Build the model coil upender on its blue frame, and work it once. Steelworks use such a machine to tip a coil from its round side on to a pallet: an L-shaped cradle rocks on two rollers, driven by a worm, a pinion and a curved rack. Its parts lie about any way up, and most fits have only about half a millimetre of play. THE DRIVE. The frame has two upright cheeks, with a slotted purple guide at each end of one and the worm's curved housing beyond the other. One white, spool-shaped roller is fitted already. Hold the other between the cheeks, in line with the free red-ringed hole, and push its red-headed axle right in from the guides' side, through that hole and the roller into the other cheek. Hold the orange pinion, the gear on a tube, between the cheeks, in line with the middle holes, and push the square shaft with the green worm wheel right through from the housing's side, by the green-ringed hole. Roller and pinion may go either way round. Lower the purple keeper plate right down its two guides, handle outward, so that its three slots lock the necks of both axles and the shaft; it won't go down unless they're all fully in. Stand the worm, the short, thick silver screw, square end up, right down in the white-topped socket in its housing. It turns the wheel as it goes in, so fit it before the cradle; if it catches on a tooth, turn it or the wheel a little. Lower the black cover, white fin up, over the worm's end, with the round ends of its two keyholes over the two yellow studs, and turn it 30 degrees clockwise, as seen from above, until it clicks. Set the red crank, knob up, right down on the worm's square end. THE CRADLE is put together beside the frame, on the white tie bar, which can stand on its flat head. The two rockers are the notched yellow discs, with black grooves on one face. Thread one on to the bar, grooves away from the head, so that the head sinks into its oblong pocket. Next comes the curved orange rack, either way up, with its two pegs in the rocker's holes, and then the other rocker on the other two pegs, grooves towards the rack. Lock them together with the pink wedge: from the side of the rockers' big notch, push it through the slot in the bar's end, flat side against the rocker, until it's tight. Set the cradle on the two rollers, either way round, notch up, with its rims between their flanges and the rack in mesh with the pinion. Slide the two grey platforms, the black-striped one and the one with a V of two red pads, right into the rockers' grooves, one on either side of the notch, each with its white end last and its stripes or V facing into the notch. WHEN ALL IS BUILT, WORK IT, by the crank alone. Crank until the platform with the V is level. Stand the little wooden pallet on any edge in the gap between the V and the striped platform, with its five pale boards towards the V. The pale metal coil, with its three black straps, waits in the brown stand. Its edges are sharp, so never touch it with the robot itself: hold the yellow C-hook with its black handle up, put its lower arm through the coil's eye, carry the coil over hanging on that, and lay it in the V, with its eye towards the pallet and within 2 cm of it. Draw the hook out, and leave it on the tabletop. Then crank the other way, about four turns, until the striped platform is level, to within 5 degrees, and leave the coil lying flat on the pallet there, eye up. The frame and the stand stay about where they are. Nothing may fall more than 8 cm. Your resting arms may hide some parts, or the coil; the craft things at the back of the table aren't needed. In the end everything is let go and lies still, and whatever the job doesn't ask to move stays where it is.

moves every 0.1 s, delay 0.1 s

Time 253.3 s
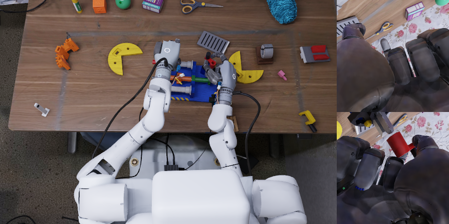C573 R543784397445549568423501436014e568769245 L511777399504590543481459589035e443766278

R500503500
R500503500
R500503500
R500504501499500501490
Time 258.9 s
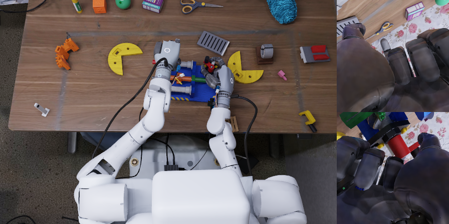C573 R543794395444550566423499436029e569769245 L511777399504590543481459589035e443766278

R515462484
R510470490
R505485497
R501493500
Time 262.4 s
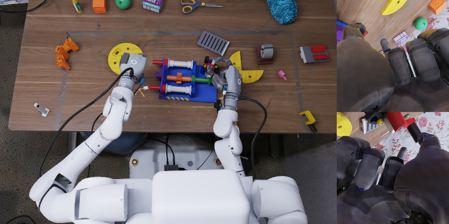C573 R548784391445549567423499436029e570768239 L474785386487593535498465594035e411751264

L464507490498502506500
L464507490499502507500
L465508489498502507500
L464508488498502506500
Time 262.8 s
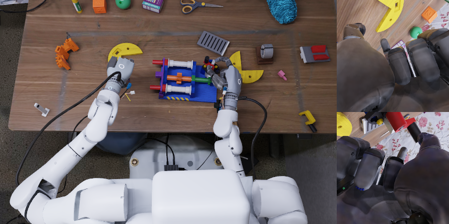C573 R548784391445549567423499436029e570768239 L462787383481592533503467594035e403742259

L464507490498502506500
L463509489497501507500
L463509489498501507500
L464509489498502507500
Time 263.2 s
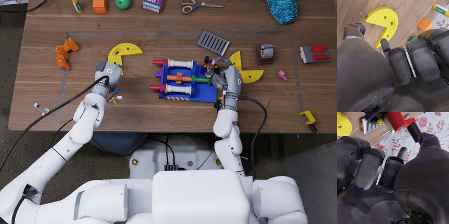C573 R548784391445549567423499436029e570768239 L447790378473591530509471595035e396730254

L464510489497502507500
L463509489498502507500e499494480
L463508489498501506500e501500478
L462509489497500505500
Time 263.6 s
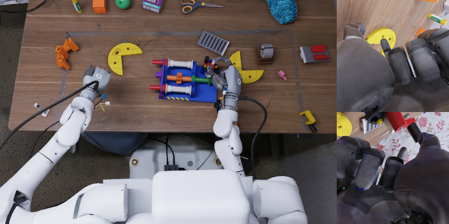C573 R548784391445549567423499436029e570768239 L434794373466589529515475596035e394723248

L462507490498501506500
L463508489498502507500
L463509489498502506500
L463508489498501506500e502500486
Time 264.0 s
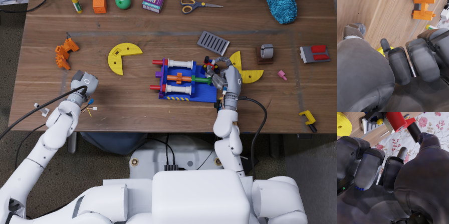C573 R548784391445549567423499436029e570768239 L420797369460587527520479596035e394721242

L462508489498501506500e502501487
L464507489498501506500
L462507489498501506500
L464508489497501506500
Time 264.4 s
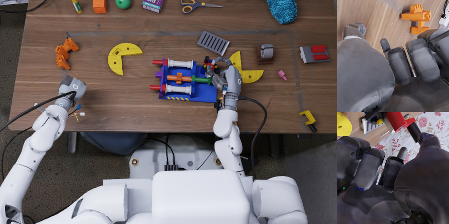C573 R548784391445549567423499436029e570768239 L407799364453584526524484596035e394719238

L463508489497501506500
L464508489498502506500
L464508489498501506500
L464508488498501506500
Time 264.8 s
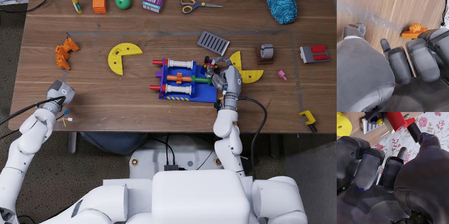C573 R548784391445549567423499436029e570768239 L395802360448581525528489595035e394717236

L464508489498502506500
L466508489497501506500
L478505492498500504500
L483503494499501502500
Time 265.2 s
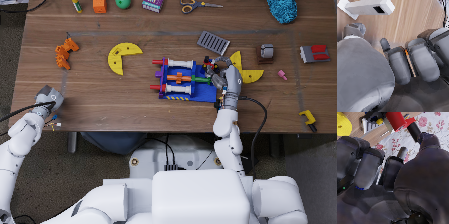C573 R548784391445549567423499436029e570768239 L380805356441577524531495595035e394715236

L483504494499501502500
L481504494499500503500
L486503495499501503500
L489503496
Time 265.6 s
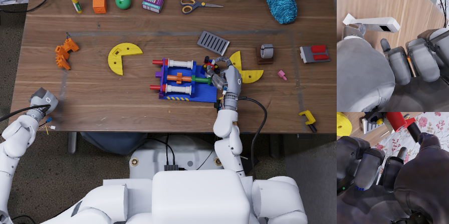C573 R548784391445549567423499436029e570768239 L374807354439575524532497595035e394715236

L491502497e501504499
L491502497499500502500e501504499
L492502498
L493503497
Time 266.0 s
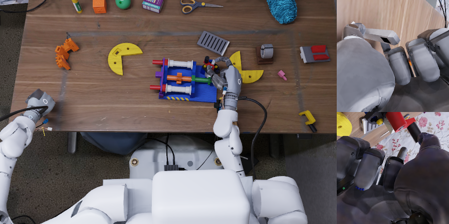C573 R548784391445549567423499436029e570768239 L371807353437574523533498594035e394715235

L493503496499500501500
L496502497
L498501499
hold
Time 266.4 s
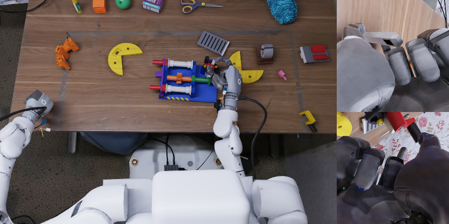C573 R548784391445549567423499436029e570768239 L369808352436574523533499594035e394715236

L499501499
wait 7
L501497498
L503493498
L503489500499503496500
L503489500497505493500
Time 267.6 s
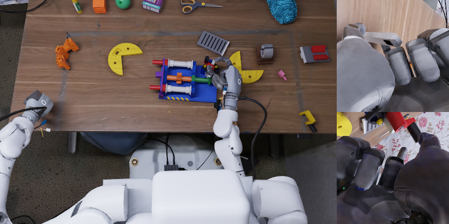C573 R548784391444549567423499436029e570768239 L369807351436574522533500594035e394715235

L497489501495506491500
L497490502494508488500
L494490503494508488500
L494491502493507489500
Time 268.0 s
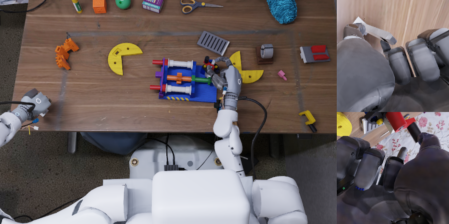C573 R548784391444549567423499436029e570768239 L372804350451584523543501590035e392710242

L496494500493508489500e500490544
L497496499493508489500e502495547
L496497500493506489500
L495497502494506491500
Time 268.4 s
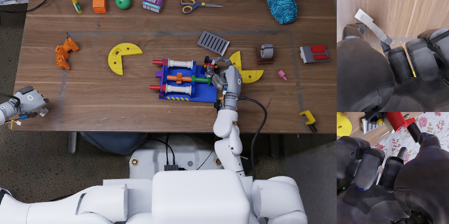C573 R548784391444549567423499436029e570768239 L372802350471594519555500584035e391706260

L499497504497504493500e503518527
L503495509499502495500e503513518
L505493513502500497500
L502495507
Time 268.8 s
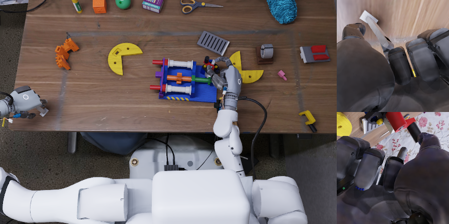C573 R548784391444549567423499436029e570768239 L371802349478596515558500581035e391710268

hold
hold
hold
L500499502501500499485
L499498503501501499485
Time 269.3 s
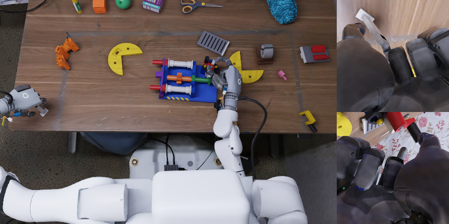C573 R548784391444549567423499436029e570768239 L371801350479596516558499581032e391710269

L499499503501501499473
L501499503501500499479
L501500501500500500489
L500500500500500500490
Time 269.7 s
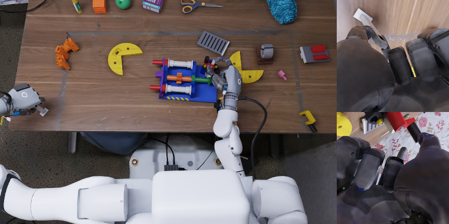C573 R548784391444549567423499436029e570768239 L371801351480596517559498581013e391711270

L500500500500500500490
L500494500
L500488500
L500476500
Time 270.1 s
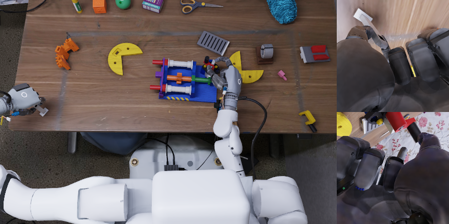C573 R548784391444549567423499436029e570768239 L371800351480596517558497581013e391710269

L500469499e498490494
L499480499e499497496
L501491503
hold
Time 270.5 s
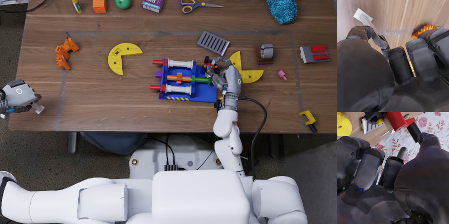C573 R548784391444549567423499436029e570768239 L370791351479596517558498581013e391707268

hold
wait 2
L516501502500495500490
L531502504500490500490
L533504498499490500490
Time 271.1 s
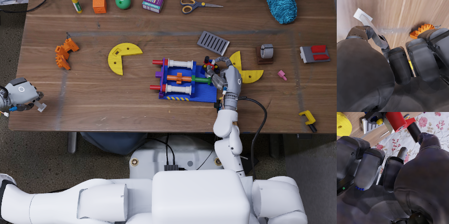C573 R548784391444549567423499436029e570768239 L374791353479596517554497584013e391708264

L533503497499490500490e504533462
L535500503501490500490e506532465
L534498505502491500490
L533500503501490500490
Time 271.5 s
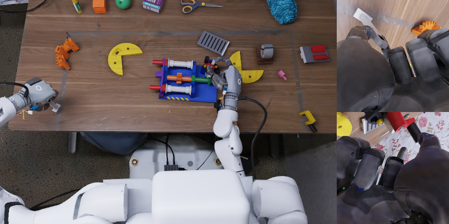C573 R548784391444549567423499436029e570768239 L388793354477596512540498591013e393719250

L535503502500489500490
L535503501500491500490
L536502502500491500490
L538503502499489500490
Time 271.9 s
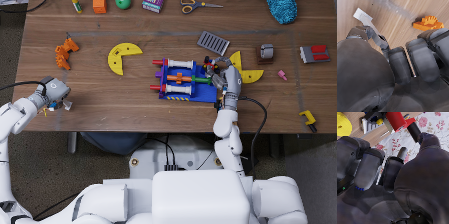C573 R548784391444549567423499436029e570768239 L399793356475596509527498596013e396726241

L538504501499491500490
L539504501500491499490
L539504502500490500490
L539503503500491499490
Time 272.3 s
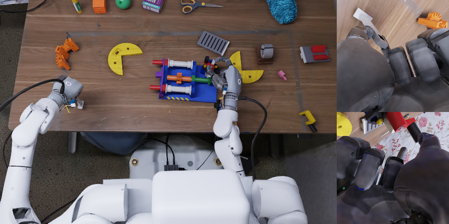C573 R548784391444549567423499436029e570768239 L413794358473596504509499600013e401733237

L541502503500491499490
L541503503500490499490
L541502503500491499490
L541503503500491499490
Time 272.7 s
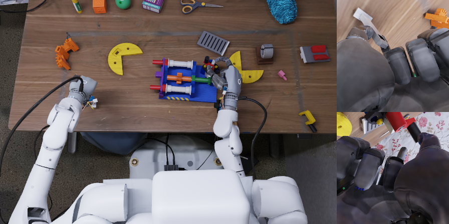C573 R548784391444549567423499436029e570768239 L427795360472596500494498600013e405741239

L543503504500490499490
L542503503500491498490
L542502503500492498490
L538502503500492498490
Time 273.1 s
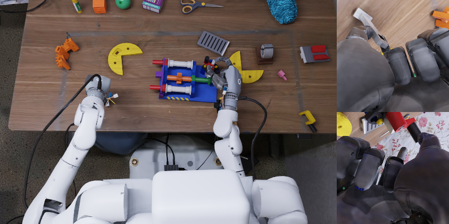C573 R548784391444549567423499436029e570768239 L440796361471596496478498598013e412750246

L536502503500494498490
L529502502499495498490
L523502502499495499490
L518502502500496499490
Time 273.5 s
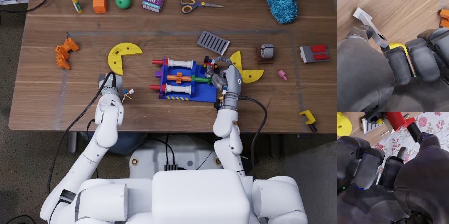C573 R548784391444549567423499436029e570768239 L451797363473596493468498595013e420758253

L516502501500497499490e509506510
L511502500e507504508
L510502500499498500490
L509502500
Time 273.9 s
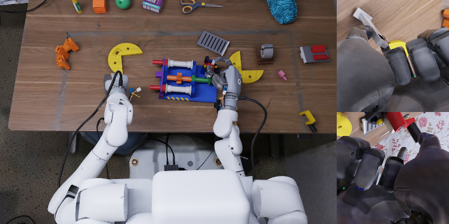C573 R548784391444549567423499436029e570768239 L456797364473596492464498593013e425761256

L510502500500498499490
L508501500500497499490
L506502499
L503501500
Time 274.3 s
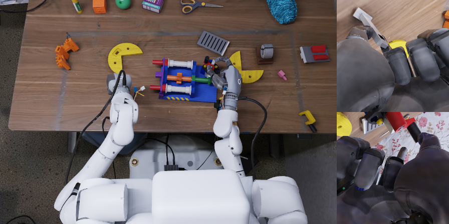C573 R548784391444549567423499436029e570768239 L459797364474596491461498592013e428763258

hold
hold
L500501499
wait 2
L500504499
L501507499500501501490
L501506499
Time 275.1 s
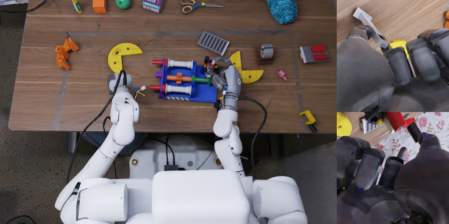C573 R548784391444549567423499436029e570768239 L459798364474596491461498592013e429763258

L500506498
L500507499501500500490e505503491
L500506499e507503491
L499505498
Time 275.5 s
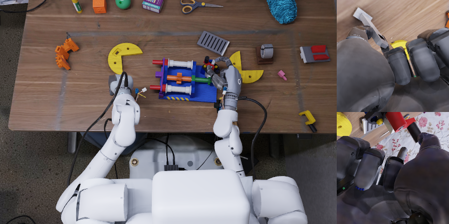C573 R548784391444549567423499436029e570768239 L459800364474596491461498592013e430764257

L498502500
L499503500
L499503501
L499503500
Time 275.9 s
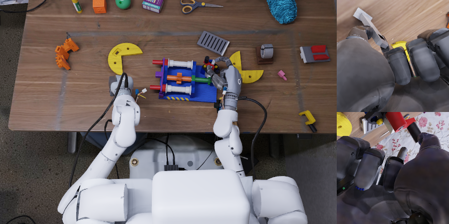C573 R548784391444549567423499436029e570768239 L459801364474596492461498592013e431764256

L499502499e504502496
L499502498e504502496
L499502498
L499502498
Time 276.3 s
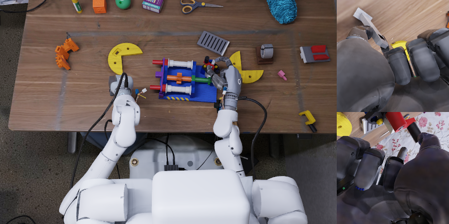C573 R548784391444549567423499436029e570768239 L459801364474596492461497592013e432765255

L499502498
L499502498
L500502499
L500502499
L500502499
L500502499
L500502499
L500502499
L500502499500500500514
L500502499500500500507
L500502499
L501498501
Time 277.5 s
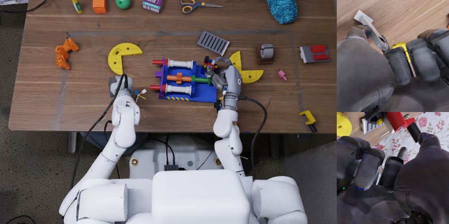C573 R548784391444549567423499436029e570768239 L459802363474596491461498592017e432765254

L501497502
L501497502
L501497502501500500514
L501497502501500500514
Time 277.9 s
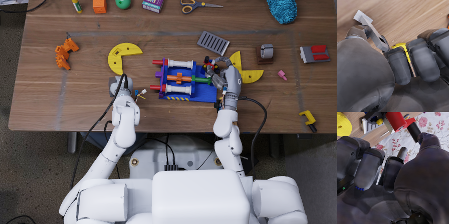C573 R548784391444549567423499436029e570768239 L459803363474596491461498592020e432765254

L501497502501500500506
L501497502
L501497502
L500497501
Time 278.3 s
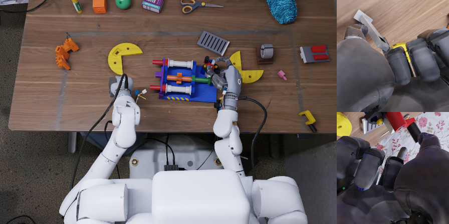C573 R548784391444549567423499436029e570768239 L459802364474596491461498592028e432765254

L500498501
hold
L501492501
L502484501
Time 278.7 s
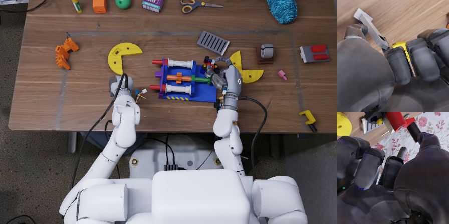C573 R548784391444549567423499436029e570768239 L459802364474596492461497592028e432765254

L504469503
L506459504
L504470506
L501487505e506502503
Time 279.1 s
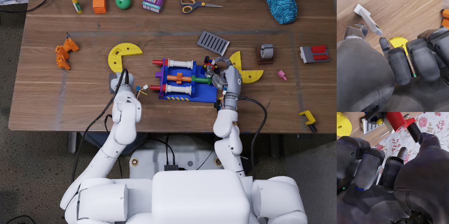C573 R548784391444549567423499436029e570768239 L461791364474596491461498592028e432765259

L499498501e506502497
hold
L498499501
hold
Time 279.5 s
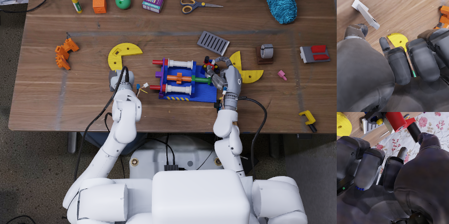C573 R548784391444549567423499436029e570768239 L461789364474596492461497592028e434766260

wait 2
R515502500496498496512
R530503499491497492512
R530499501494499492506
R527501502495499493514
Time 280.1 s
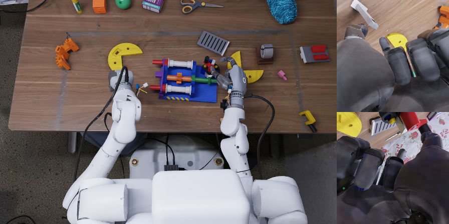C573 R552786391445557561425499434039e574768239 L461789364474596492461497592028e434766260

R529512500492498492513
R529509500494499493506
R528510501494498493513
R530515500492498492513
